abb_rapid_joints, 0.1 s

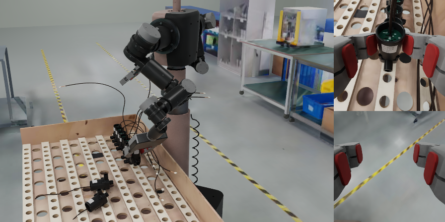R joints -103 88 -120 132 -26 -74 -158, 536 -405 193, 76 1 -65, 2 -100 1, 106. L joints -39 -98 18 -99 -91 102 118, 52 386 92, 59 -50 -63, -66 -75 -3, 40. Torso joints 79. Base. Camera -729 1817 896, 37 -86 -34, -92 -40 0
T_ROB_R: MoveAbsJ [-103.3,87.7,-120.3,131.5,-26.1,-73.9,-157.8], vmax, fine, tool0;
T_ROB_R: g_MoveTo 106.0;
T_ROB_L: MoveAbsJ [-39.0,-98.3,18.2,-99.1,-91.2,102.1,118.2], vmax, fine, tool0;
T_ROB_L: g_MoveTo 40.3;
Set_torso [78.6];
Set_base [0.0,0.0,0.0];

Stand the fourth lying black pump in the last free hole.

T_ROB_L: MoveAbsJ [-39.2,-98.3,18.4,-98.9,-91.0,101.8,118.5], vmax, fine, tool0;
T_ROB_L: g_MoveTo 39.9;
